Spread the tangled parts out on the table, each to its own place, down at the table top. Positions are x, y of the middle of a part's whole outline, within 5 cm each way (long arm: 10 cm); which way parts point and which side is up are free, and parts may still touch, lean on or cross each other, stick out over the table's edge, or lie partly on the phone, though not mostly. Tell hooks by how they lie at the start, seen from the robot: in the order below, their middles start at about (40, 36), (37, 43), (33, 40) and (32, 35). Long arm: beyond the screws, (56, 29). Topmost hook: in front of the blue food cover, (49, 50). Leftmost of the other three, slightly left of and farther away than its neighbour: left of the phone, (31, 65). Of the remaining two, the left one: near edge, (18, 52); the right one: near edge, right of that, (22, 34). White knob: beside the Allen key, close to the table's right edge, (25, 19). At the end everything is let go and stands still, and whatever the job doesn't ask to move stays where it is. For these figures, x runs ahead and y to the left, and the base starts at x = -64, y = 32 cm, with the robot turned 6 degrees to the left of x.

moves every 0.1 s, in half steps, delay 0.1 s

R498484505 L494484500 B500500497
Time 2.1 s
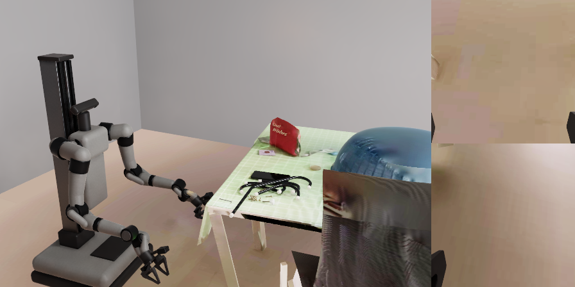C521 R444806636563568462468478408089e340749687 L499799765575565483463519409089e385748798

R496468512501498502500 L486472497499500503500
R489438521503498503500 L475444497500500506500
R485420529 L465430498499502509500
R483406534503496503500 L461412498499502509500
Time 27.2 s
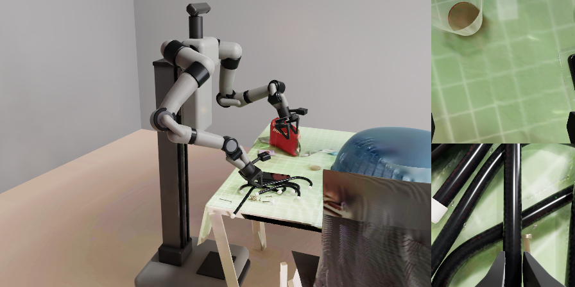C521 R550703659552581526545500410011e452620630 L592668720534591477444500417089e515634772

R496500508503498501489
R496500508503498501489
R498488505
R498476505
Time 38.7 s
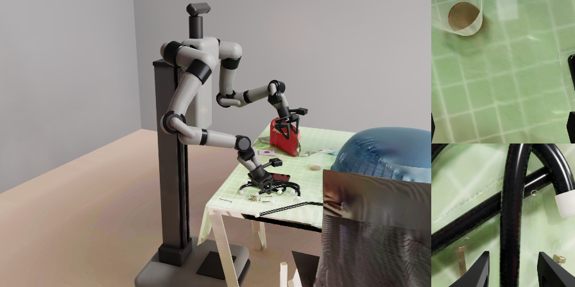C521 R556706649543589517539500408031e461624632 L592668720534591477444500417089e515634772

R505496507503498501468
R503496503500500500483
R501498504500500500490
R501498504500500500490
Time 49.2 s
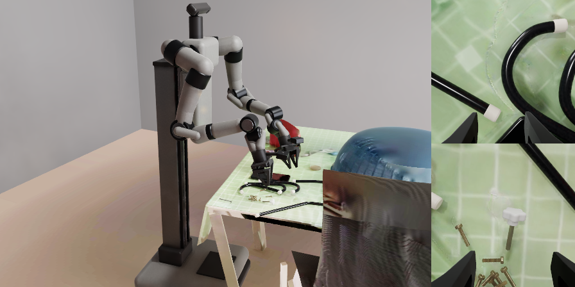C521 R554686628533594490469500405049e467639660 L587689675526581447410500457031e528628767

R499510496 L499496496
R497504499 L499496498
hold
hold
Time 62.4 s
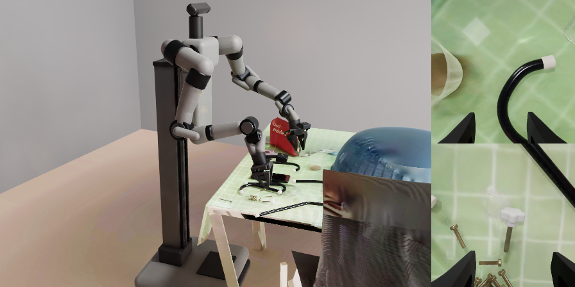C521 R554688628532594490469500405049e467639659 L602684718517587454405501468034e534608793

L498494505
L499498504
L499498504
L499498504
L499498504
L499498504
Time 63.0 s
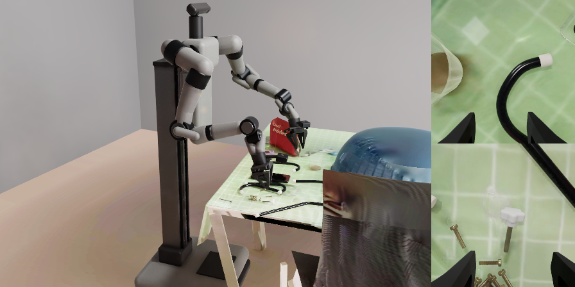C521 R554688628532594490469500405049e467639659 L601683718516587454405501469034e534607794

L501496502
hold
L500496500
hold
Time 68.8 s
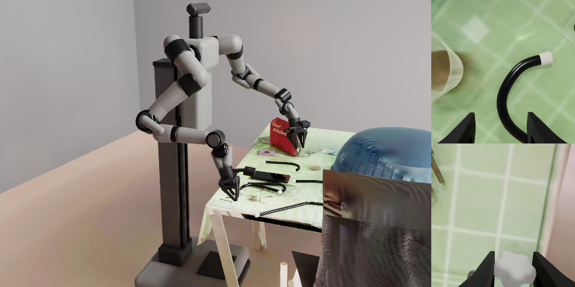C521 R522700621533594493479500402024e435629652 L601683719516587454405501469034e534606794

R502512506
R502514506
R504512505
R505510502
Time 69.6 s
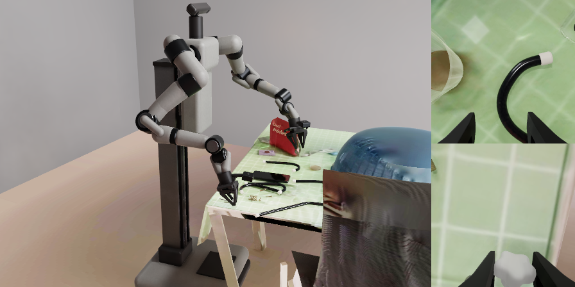C521 R520705622532595494479501402024e435629651 L601683719516587454405501469034e534606794

R510498503499498496525
R506498504499498498521
R506498504500498500505
R506498504
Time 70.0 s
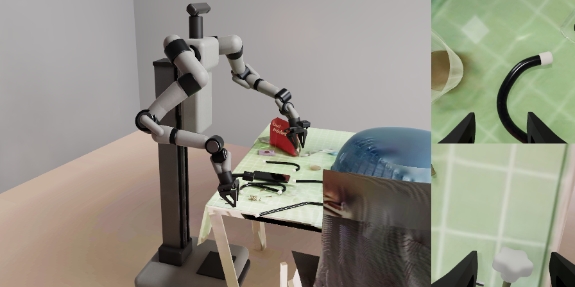C521 R521705622533594493480500402047e434628650 L601683719516587454405501469034e534606794

R505496502
R504496499
R504496499
R502496499
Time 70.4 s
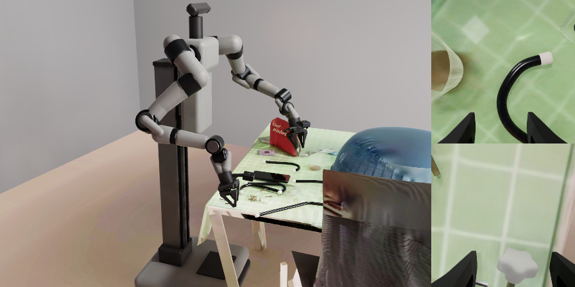C521 R521705622533594494480500402048e435628650 L601683719516587454405501469034e534606794

hold
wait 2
R504482501
R509466501
R519438499501494496500
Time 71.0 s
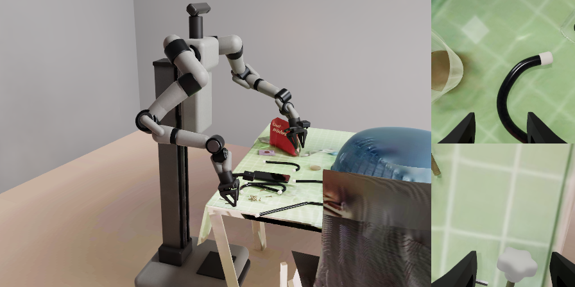C521 R521704622532594494480500402048e435628649 L601683719516587454405501469034e534606794

R524418496500490494500
R529424515498476490500
R530440536500468487500
R530460553502464487500
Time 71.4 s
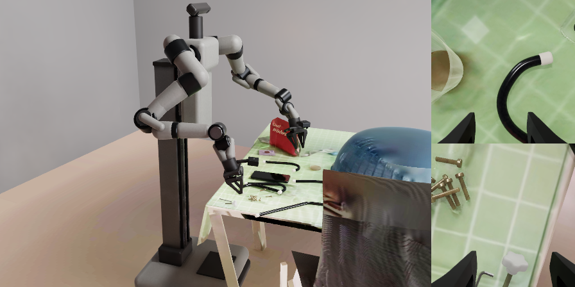C521 R527690624538592496492500400048e434625645 L601683719516587454405501469034e534606794

R527478563502464489500e492456450
R515492546504478492500e498466460
R513494542502486493493
R523494558502484493493
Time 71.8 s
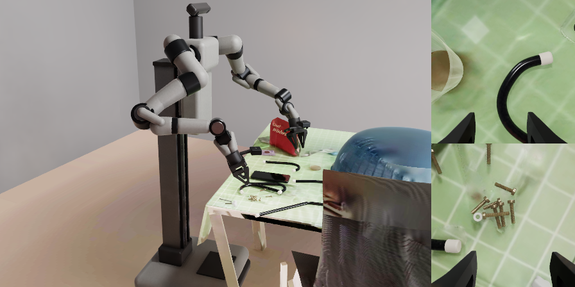C521 R533685633545589506512500401047e433619636 L601683719516587454405501469034e534606794

R528492566502482493500
R538482552499494492500
R538484557498504494500
R537486561499510496500
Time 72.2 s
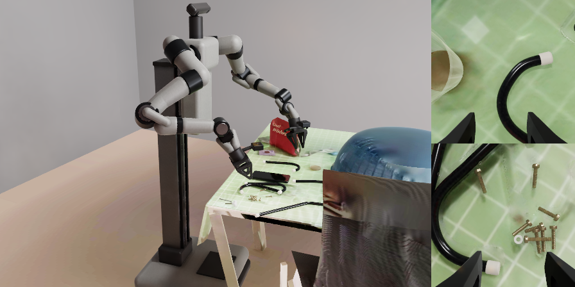C521 R537686647547588510520501402041e437617632 L601683719516587454405501469034e534606794

R529486534501508496500
R531486533501514497493
R532488548499522503493
R537488567503526501500e534574617
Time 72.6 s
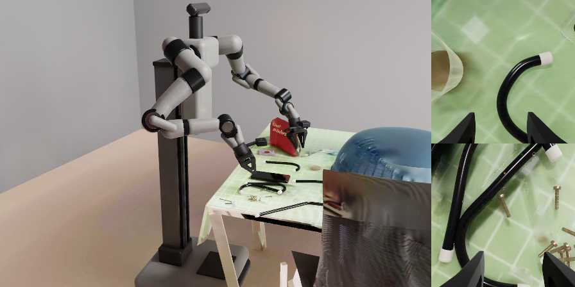C521 R542685656548588506512500401036e442625640 L601683719516587454405501469034e534606794

R539496548500524500500e533560614
R532504541504520501500
R521510535503514503500
R517506524501512502500
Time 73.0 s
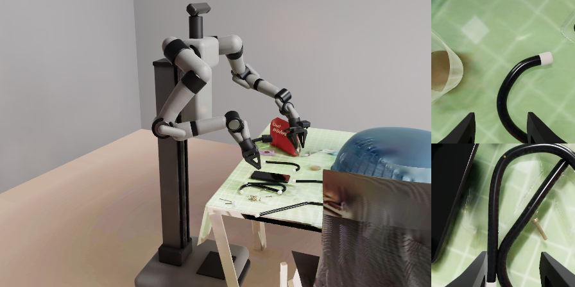C521 R549685666548588499498500400034e449636658 L601683719516587454405501469034e534606794

R516502522503510501500e518514560
R507502514503506503500
R504508516
R505510509
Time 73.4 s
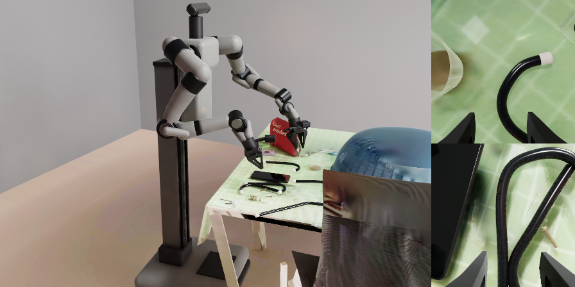C521 R551686669546589496493500400034e452639667 L601683719516587454405501469034e534606794

R510510509e504502528
R514506508e506502534
R509508512
R502512512
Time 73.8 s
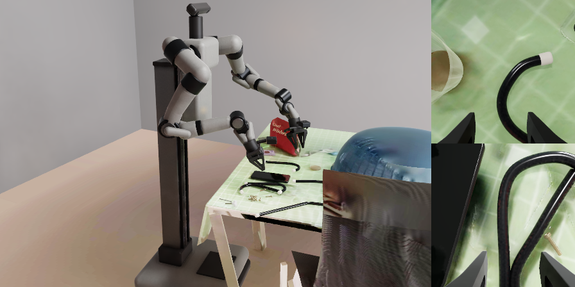C521 R553688669547588496493500400034e453639670 L601683719516587454405501469034e534606794

R502506506
R504498505e499498515
R504496505e499498515
R501496508
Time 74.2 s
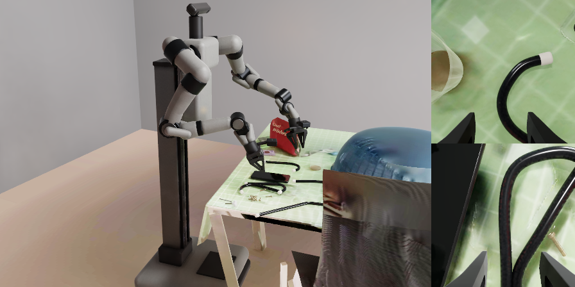C521 R553690670546589496493499400034e453639671 L601683719516587454405501469034e534606794

R500498506
R498498507
R499498504
R501496502
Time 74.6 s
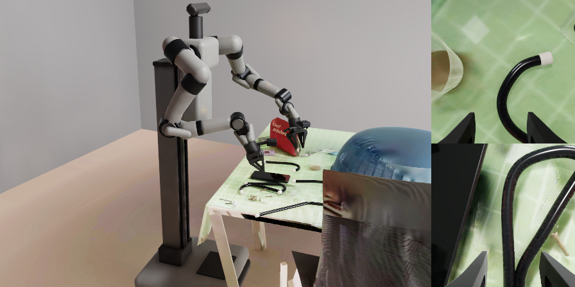C521 R553690670546589497493500400034e453639672 L601683719516587454405501469034e534606794

R502496499
hold
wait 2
R513516500
R525534499497500499500
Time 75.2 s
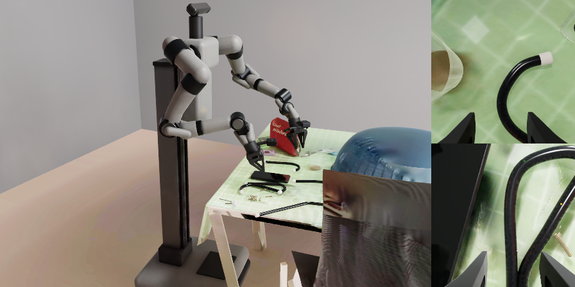C521 R553690671546589498493501400034e454640672 L601683719516587454405501469034e534606794

R531542497
R530532493e527502520
R527524492e523502523
R521522494
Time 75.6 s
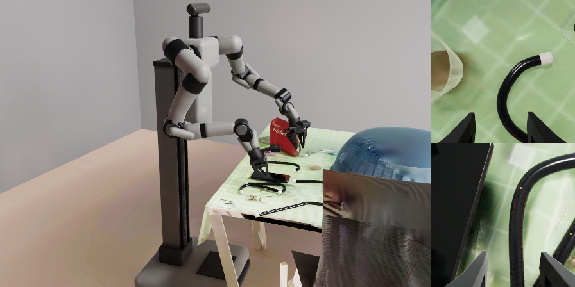C521 R558698671546589497493500400034e458640674 L601683719516587454405501469034e534606794

R511518496
R511512490
R515508488
R512510491e511498513
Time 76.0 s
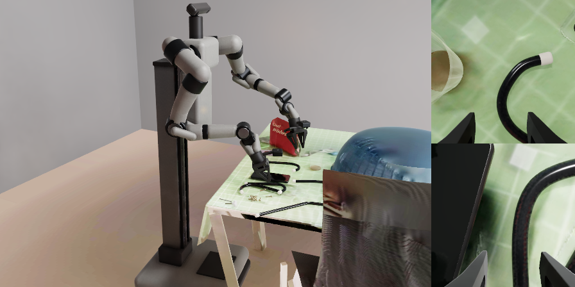C521 R560703672546589498493501400034e460641676 L601683719516587454405501469034e534606794

R510510492e510498516
R507504495e507498502 Le502498499
R501508497
R504508492
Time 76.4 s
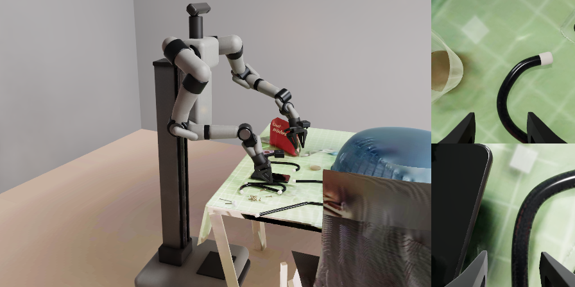C521 R562704672546589498493502400034e462641678 L601683719516587454405501469034e534606794

R505506490
R504500488
R505498490
R505498490
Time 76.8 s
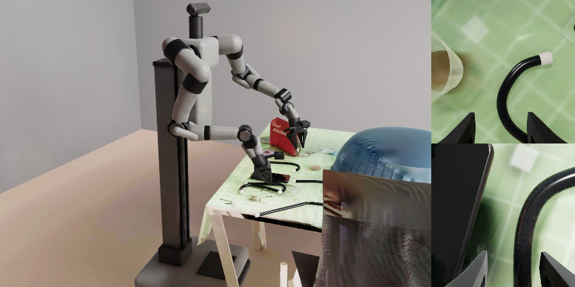C521 R562705672546589498493501400034e462641677 L601683719516587454405501469034e534606794

R503498490
R503496490
R502496495
R501496496
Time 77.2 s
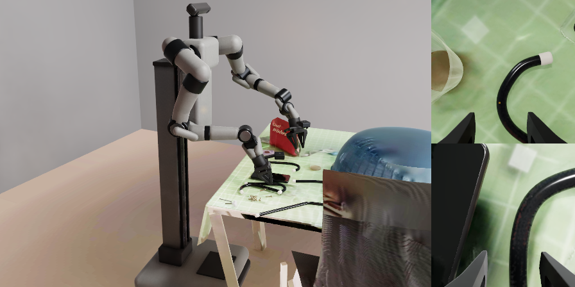C521 R562705671546589497493501400034e462641677 L601683719516587454405501469034e534606794

hold
R499500498498502501500
R500502500
hold
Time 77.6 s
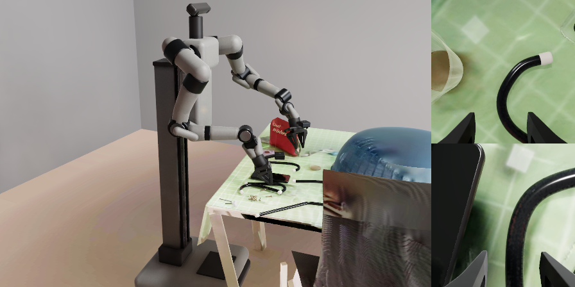C521 R562705670546589496492500400034e462641677 L601683719516587454405501469034e534606794

hold
R500500500500500500465
R500500500500500500465
R500498500501500502481
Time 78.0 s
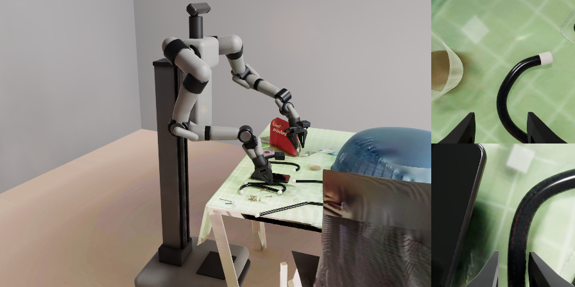C521 R562706671546589496492500400014e463641677 L601683719516587454405501469034e534606794

R500498500501500502491
R500498500500500500491
R498498501500500500491
R497488499
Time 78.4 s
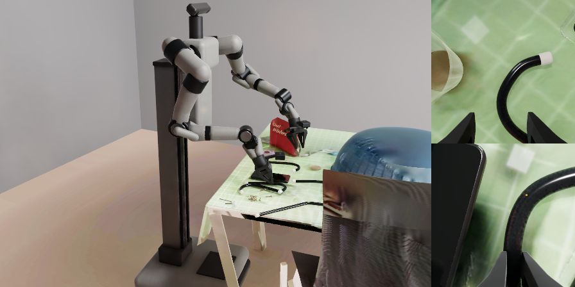C521 R563706671546589496492500400010e463641678 L601683719516587454405501469034e534606794

R497476499
R498454501
R499440504
R500436506
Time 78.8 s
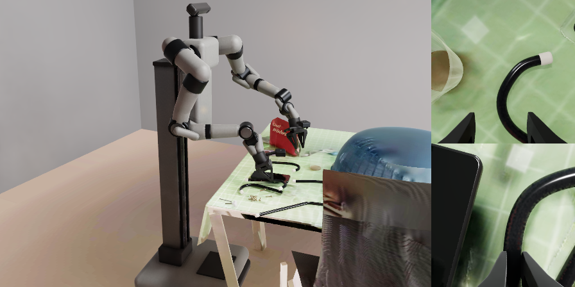C521 R563700670546589496491500400010e463641677 L601683719516587454405501469034e534606794

R497442503
R501464502
R501484502
R499496503
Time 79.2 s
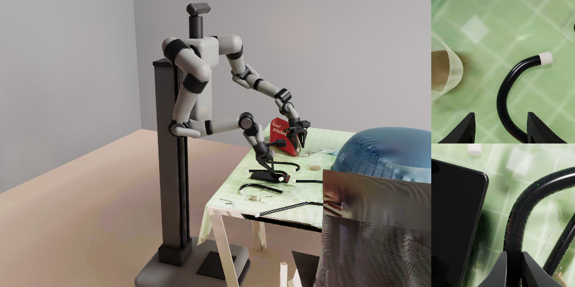C521 R563691670547588496491500400010e463641677 L601683719516587454405501469034e534606794

R498498505
R498498505
R497496503
R497498503
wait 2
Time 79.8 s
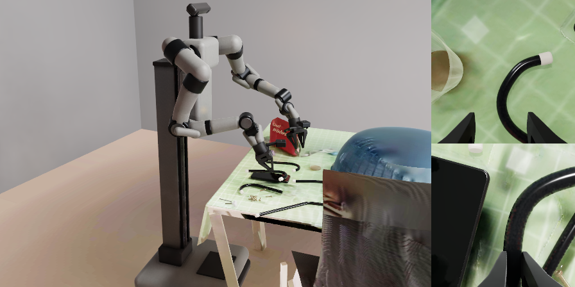C521 R563691670546589496492500400010e462641677 L601683719516587454405501469034e534606794

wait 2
R489492521500492500491
R479488542500486500491
R469488556500478500491
R462494559499472503491
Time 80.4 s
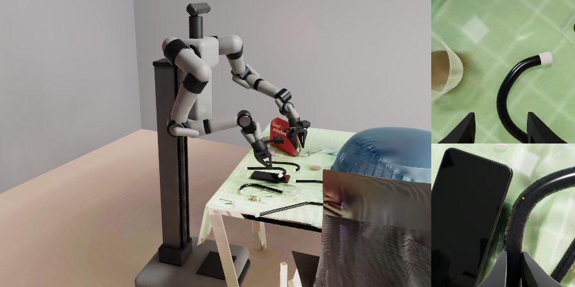C521 R561689677547588500499500400010e460640675 L601683719516587454405501469034e534606794

R467496548499476503491
R469496550500474500491
R473492555500468500491
R479494542500474500491
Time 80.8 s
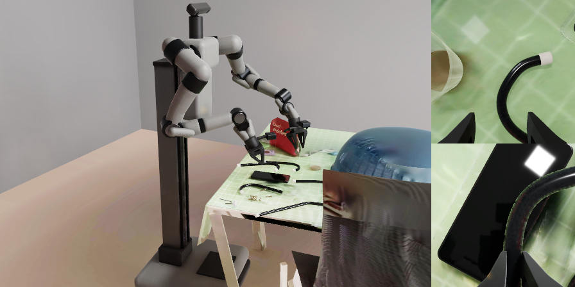C521 R553689689545589509518500402010e456639669 L601683719516587454405501469034e534606794

R481496537499474498491
R476498551499468498491
R482498543502476499491
R484502533499476498491
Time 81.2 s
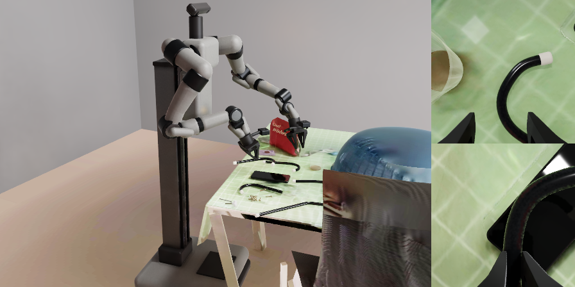C521 R548688699542589518538501407010e455637661 L601683719516587454405501469034e534606794

R479502548499468498491
R479502546502474499491
R483510536499478498491
R481518547499474498491
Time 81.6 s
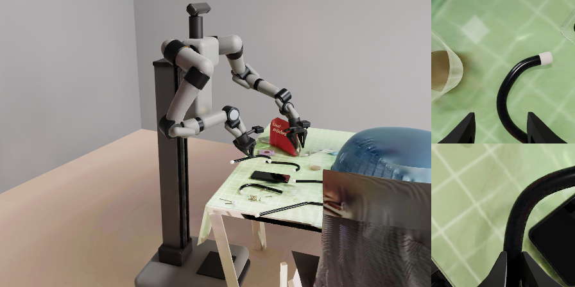C521 R543690708539589525553500415010e457635656 L601683719516587454405501469034e534606794

R476518551503474501491
R489526528502482499491
R498532513499486498491
R494534513500488500491
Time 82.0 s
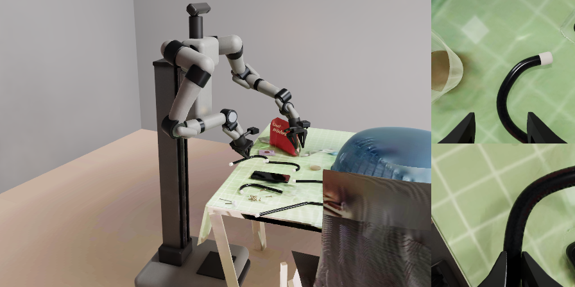C521 R539695715534589530565501424010e460634653 L601683719516587454405501469034e534606794

R497524516502490499491
R503510509501494497491
R504510505
R506510504
